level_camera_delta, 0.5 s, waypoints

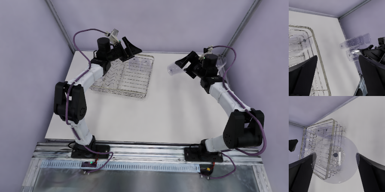R 212 658 578, -36 36 86, 70 72 0, 83. L -46 620 638, 74 17 65, 50 -78 -37, 83. Camera 889, 0 87 50, 100 -1 0

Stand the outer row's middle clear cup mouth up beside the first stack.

R583627512493499409485 L485597590547532592499
